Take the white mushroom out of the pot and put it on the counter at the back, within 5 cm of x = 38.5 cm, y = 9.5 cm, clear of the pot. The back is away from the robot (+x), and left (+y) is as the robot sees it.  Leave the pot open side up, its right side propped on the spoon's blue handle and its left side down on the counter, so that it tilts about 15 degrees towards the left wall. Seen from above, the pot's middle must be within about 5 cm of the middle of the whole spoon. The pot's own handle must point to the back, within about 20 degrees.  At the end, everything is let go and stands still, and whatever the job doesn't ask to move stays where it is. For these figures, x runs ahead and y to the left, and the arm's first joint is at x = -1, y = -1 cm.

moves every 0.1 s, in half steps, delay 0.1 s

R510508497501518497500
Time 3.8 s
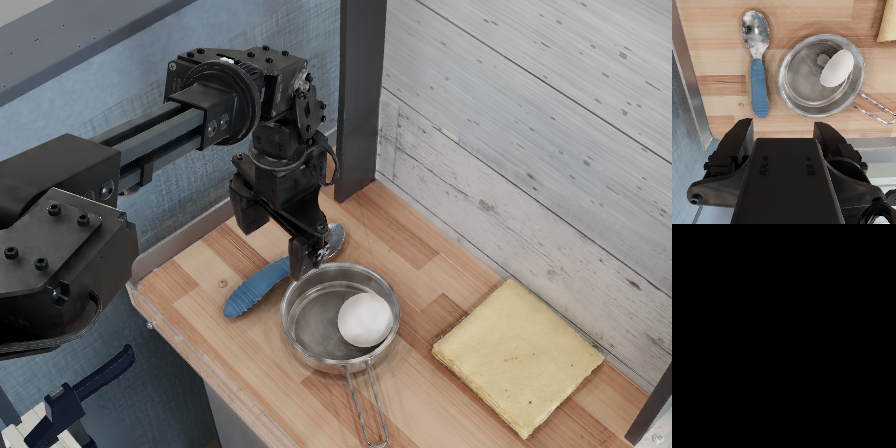C552 R487640350497600493433503574052

R520522491499536496500
R533534491503560495500
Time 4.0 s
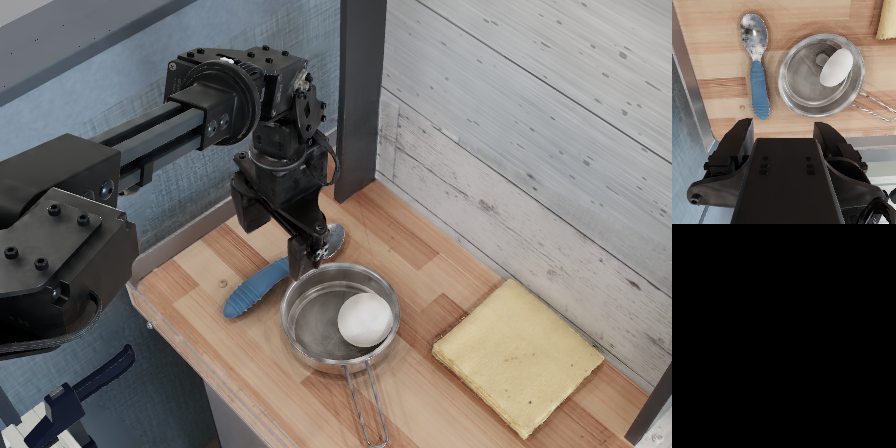C552 R488641351497600496441502580052

R543544484503578495500
R549546477501584496500
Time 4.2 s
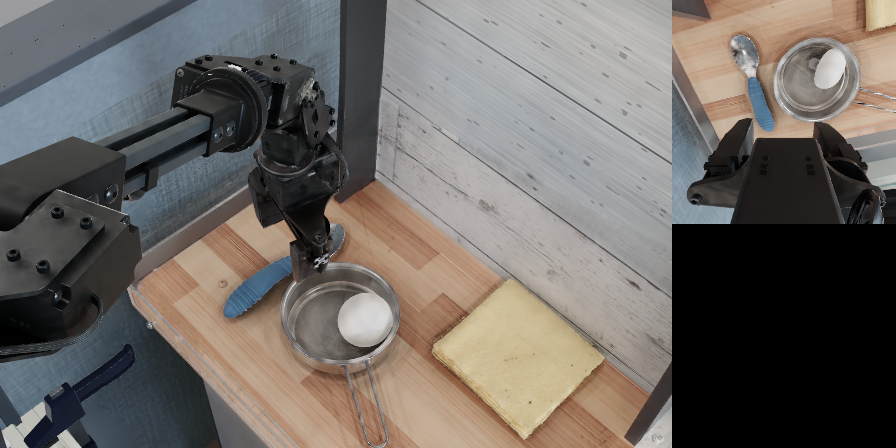C552 R492643351499600500465500594052

R549550477499584496500
R540544481499566498500
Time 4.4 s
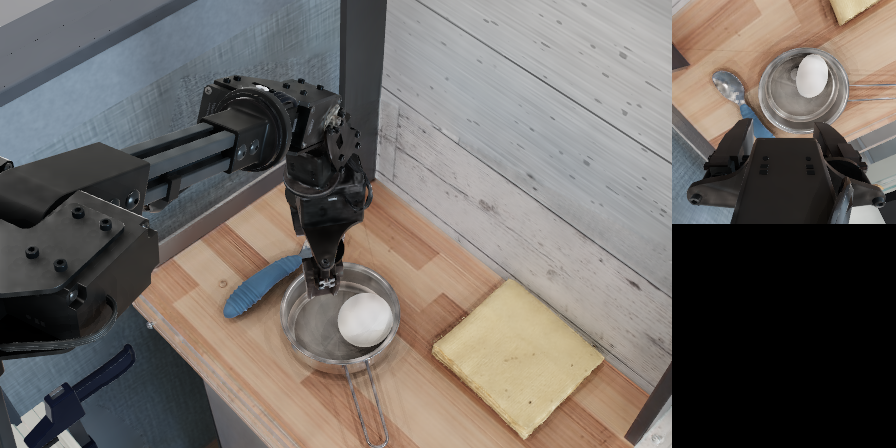C552 R496646350500600502496498600052

R530536482499546498500
R518526486498526501500
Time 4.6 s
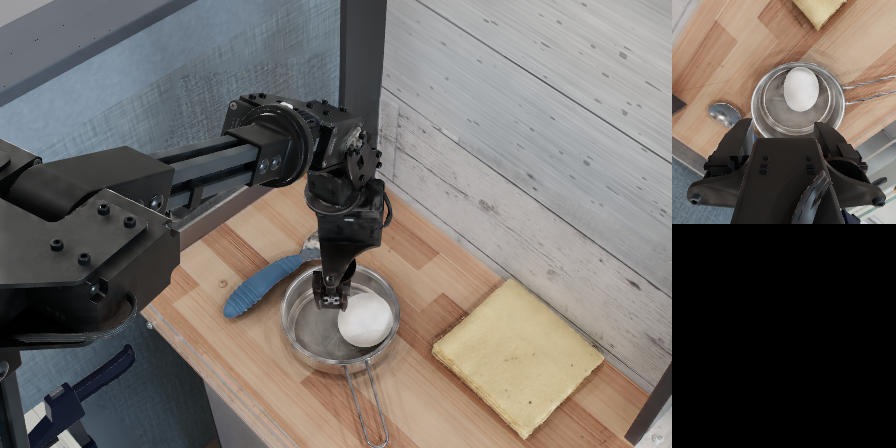C552 R499649350501600503514497599052

R507518489496508501500
R503514491
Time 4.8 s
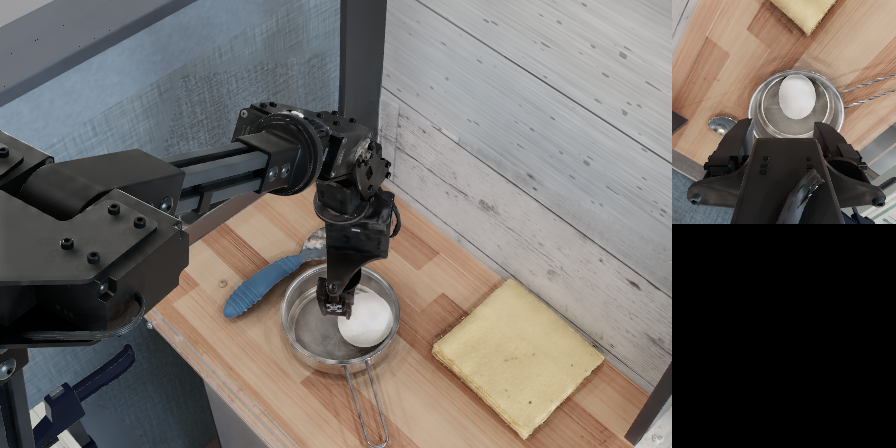C552 R500650349501600503516497599052

R503514491
R504512492
R504512492
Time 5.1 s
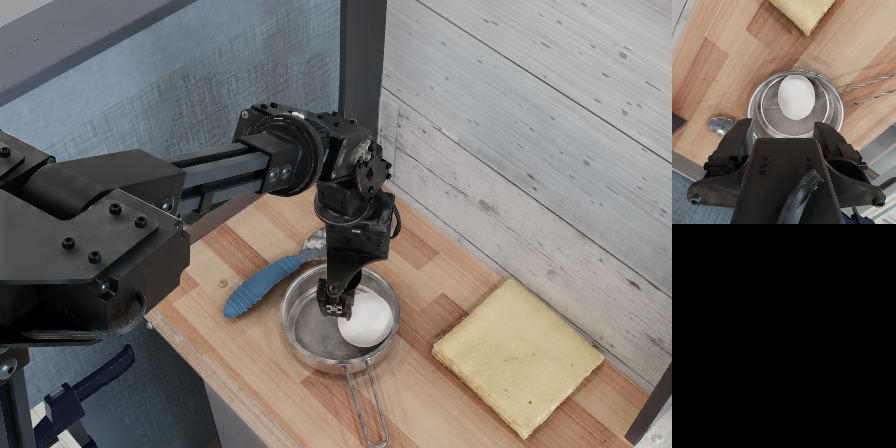C552 R500650349501600503516497599052

R502510493
R503506495
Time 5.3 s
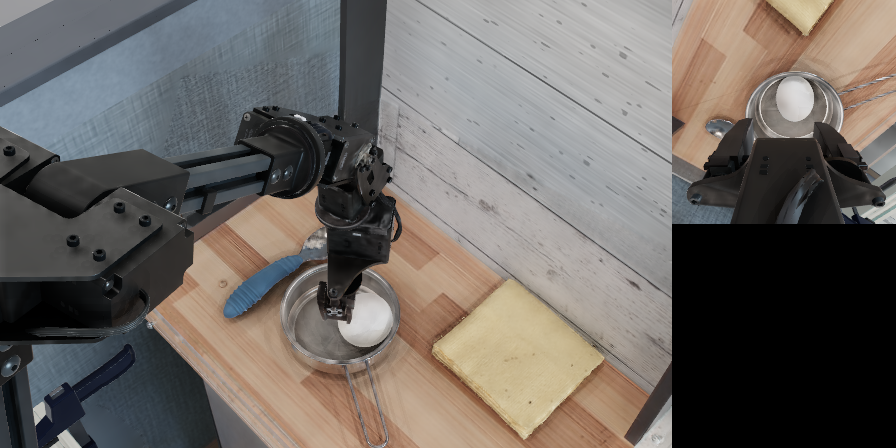C552 R500651348501600502517498599052

hold
hold
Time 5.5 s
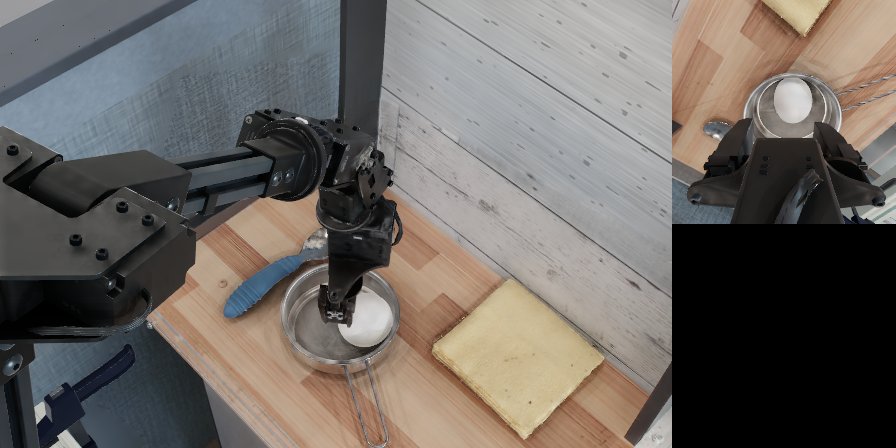C552 R500651348501600502517498598052

hold
hold
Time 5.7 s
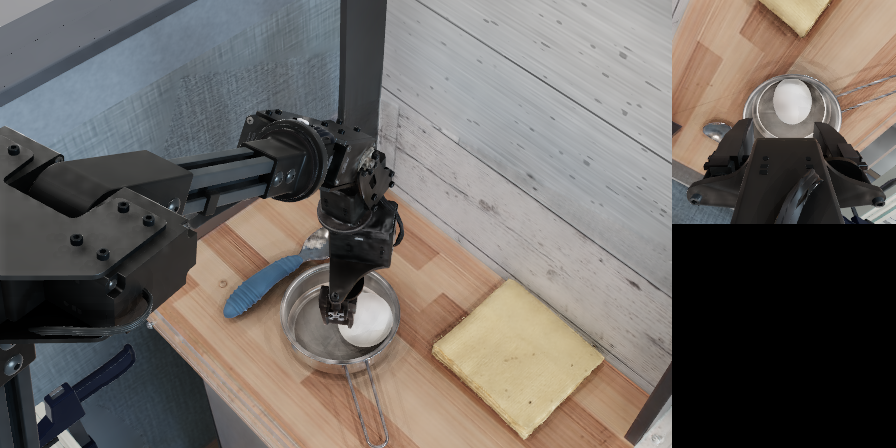C552 R500651348501600502518498598052

R499508498500504500500
R501516496500506500500
R500528494500506500500
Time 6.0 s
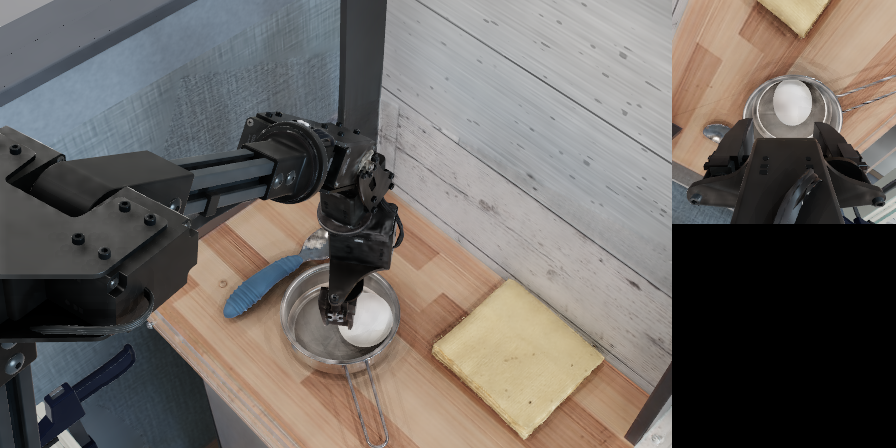C552 R500653348501600502519498598052

R502534493500506500500
R501524496
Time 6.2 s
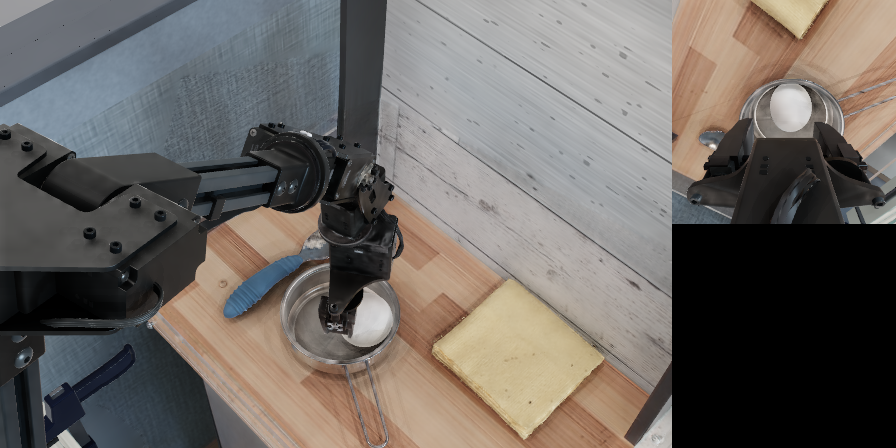C552 R500656347501600502521497598052

R501520496
R502520499
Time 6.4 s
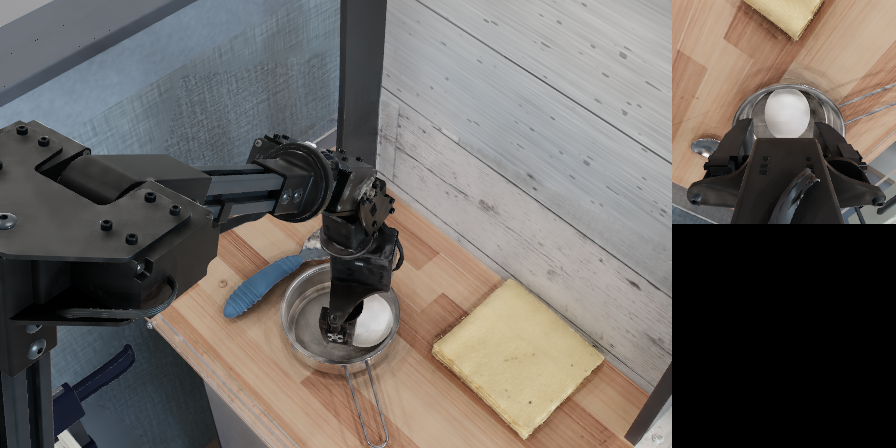C552 R501658347501600502522497598052

R499522498
R500518500
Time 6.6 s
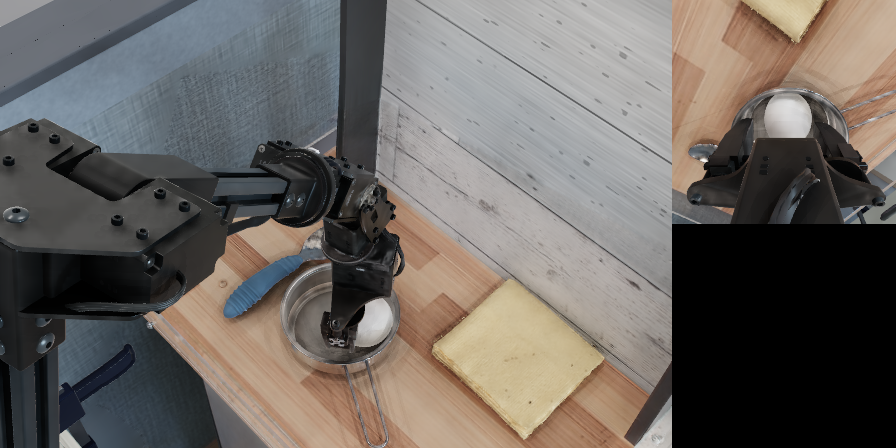C552 R501660347501600502522498598052

R502514499499502503493
R504512499498502501493
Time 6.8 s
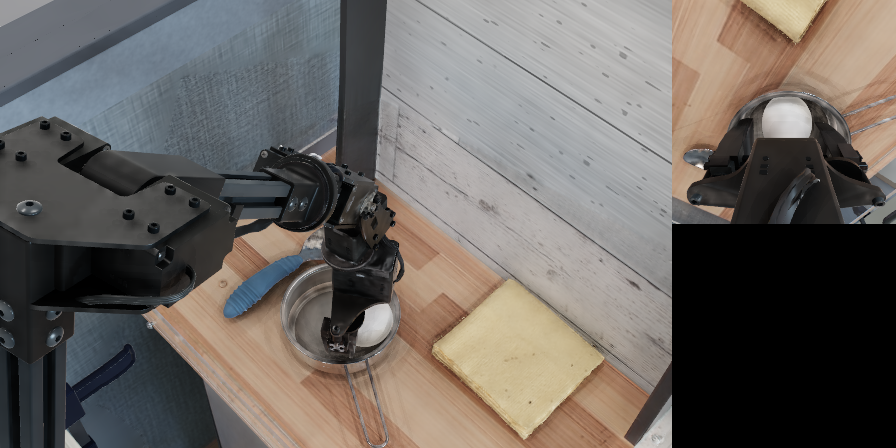C552 R501662347501600501522499597049

R506512500
R507506502
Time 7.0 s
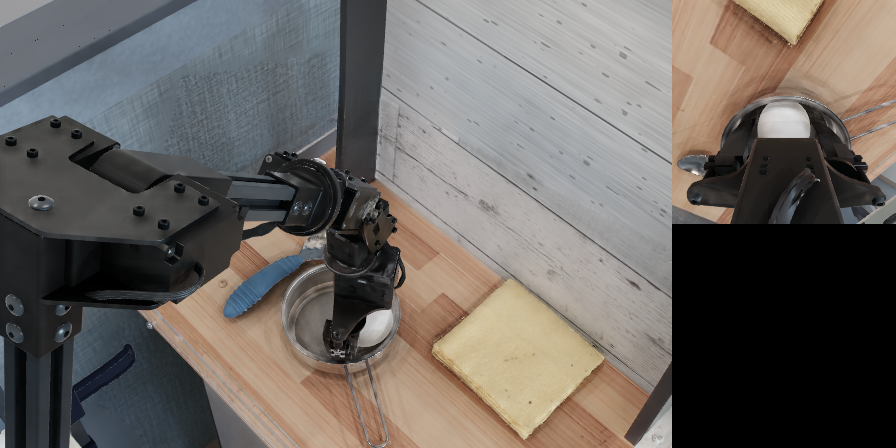C552 R501663346501600501523499597046

R509500501
R508502499500500500481
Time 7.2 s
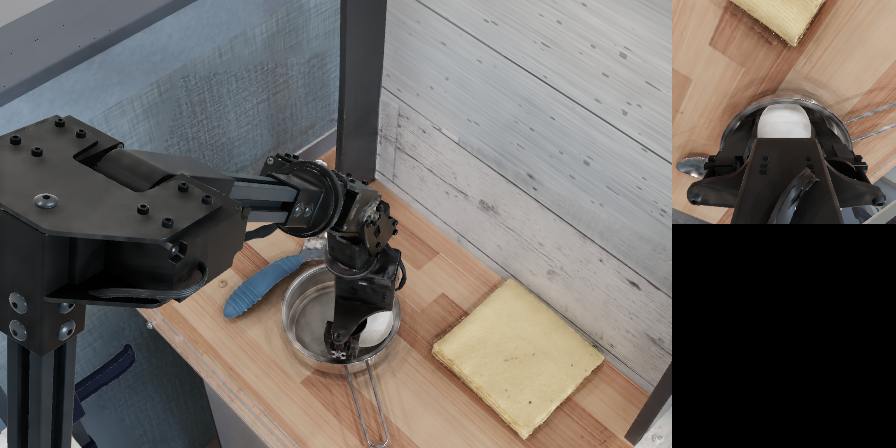C552 R501663346501600501523499597046

R504502501501500502481
R503502501500500500488
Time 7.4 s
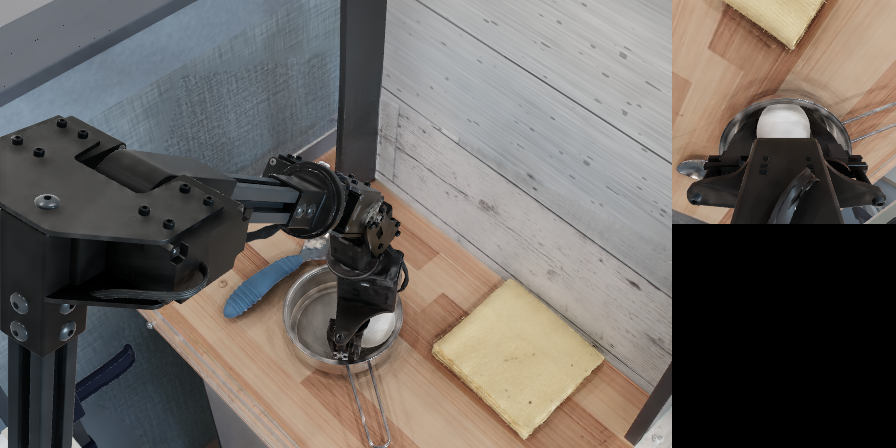C552 R502663346501600501523499597039

R503502501500500500488
R503502501500500500488
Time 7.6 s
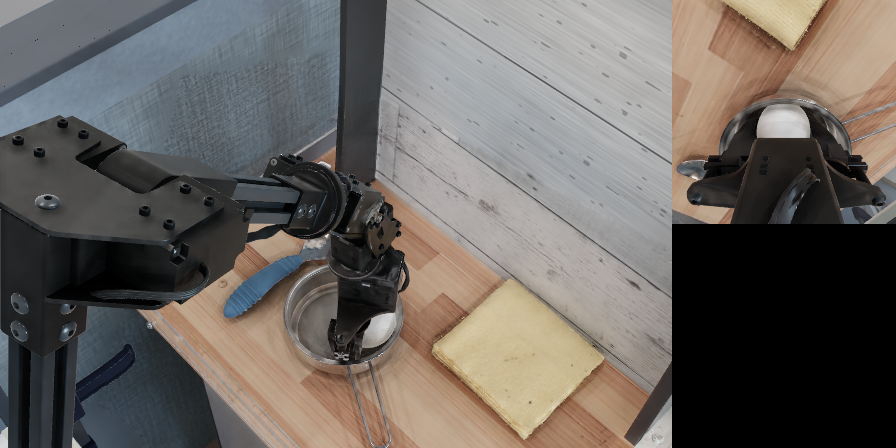C552 R502663346501600501523499597039

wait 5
R498486501
R499470503
R498454501
R496440501
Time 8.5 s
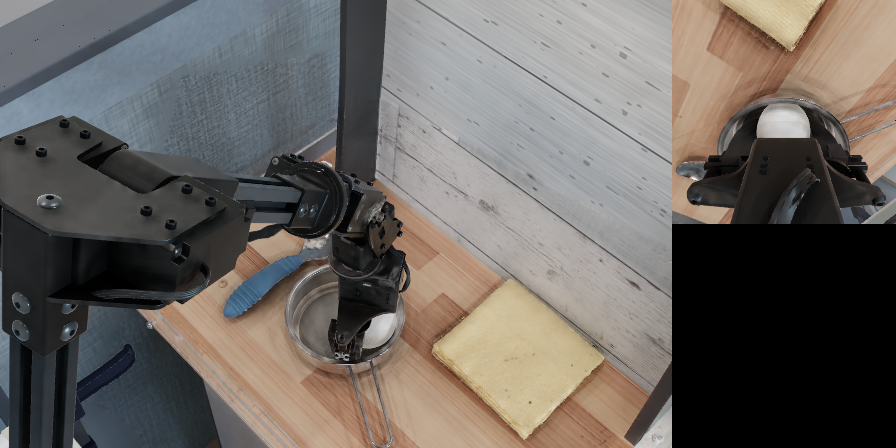C552 R501662345499600498524502597039

R511438528504474499490
R523446549504450499490
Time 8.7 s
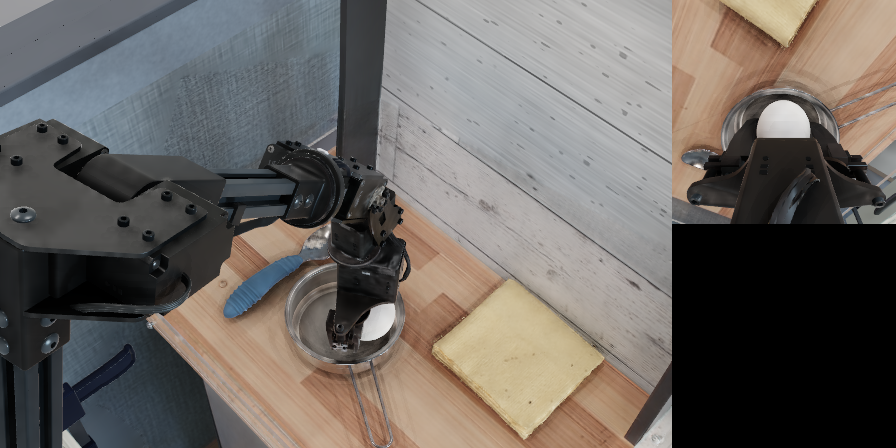C552 R502656347499600499516501599039

R532476565504436499490
R534498571502426499490
